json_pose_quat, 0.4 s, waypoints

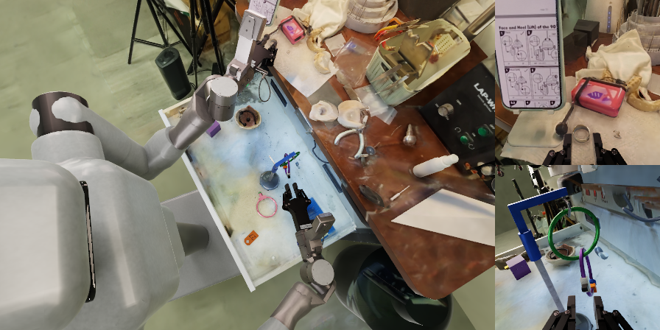R 421 22 120, 12 98 -15, 95 -16 -29, 20. L 472 398 319, 73 61 -31, 64 -77 1, 23. Camera 244 -56 924, 8 23 -97, 94 -34 0
{"right": {"position": [0.421, 0.022, 0.120], "rotation": [0.499, -0.634, -0.415, -0.420], "gripper": 0.020}, "left": {"position": [0.472, 0.398, 0.319], "rotation": [0.197, -0.762, -0.277, -0.551], "gripper": 0.023}}

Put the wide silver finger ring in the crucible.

{"right": {"rotation": [0.500, -0.634, -0.415, -0.420]}, "left": {"position": [0.497, 0.420, 0.292], "gripper": 0.031}}
